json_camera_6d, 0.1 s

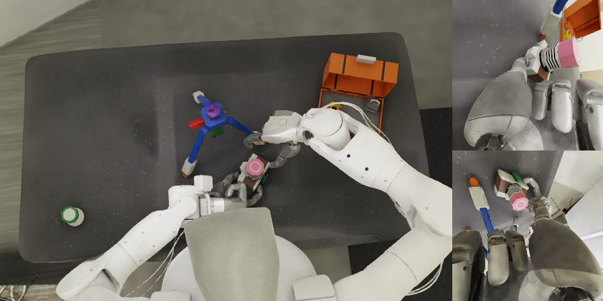R 101 9 1428, -24 49 84, 72 67 -18, 64, tips -56 -60 199, -53 -135 198, -23 -77 97, -4 -81 91, 15 -88 82. L 59 85 1536, 49 -72 50, 86 49 -15, 60, tips -51 64 200, -50 137 199, -21 75 100, -1 76 94, 18 83 84. Camera 1538, 0 -24 -97
{"right": {"position": [0.101, 0.009, 1.428], "rotation": [0.647, -0.560, 0.517, 0.723, 0.666, -0.182], "gripper": 0.064, "thumb": [-0.056, -0.060, 0.199], "index": [-0.053, -0.135, 0.198], "middle": [-0.023, -0.077, 0.097], "ring": [-0.004, -0.081, 0.091], "little": [0.015, -0.088, 0.082]}, "left": {"position": [0.059, 0.085, 1.536], "rotation": [0.140, -0.502, -0.853, 0.862, 0.486, -0.145], "gripper": 0.060, "thumb": [-0.051, 0.064, 0.200], "index": [-0.050, 0.137, 0.199], "middle": [-0.021, 0.075, 0.100], "ring": [-0.001, 0.076, 0.094], "little": [0.018, 0.083, 0.084]}}

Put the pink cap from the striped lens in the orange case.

{"right": {"position": [0.098, 0.017, 1.439], "rotation": [0.647, -0.560, 0.517, 0.723, 0.666, -0.183], "gripper": 0.067, "thumb": [-0.056, -0.060, 0.199], "index": [-0.053, -0.134, 0.198], "middle": [-0.023, -0.077, 0.097], "ring": [-0.004, -0.081, 0.091], "little": [0.015, -0.088, 0.082]}, "left": {"position": [0.059, 0.084, 1.536], "rotation": [0.142, -0.504, -0.852, 0.861, 0.487, -0.145], "gripper": 0.043, "thumb": [-0.051, 0.064, 0.200], "index": [-0.050, 0.136, 0.200], "middle": [-0.021, 0.075, 0.100], "ring": [-0.001, 0.076, 0.094], "little": [0.018, 0.083, 0.084]}}
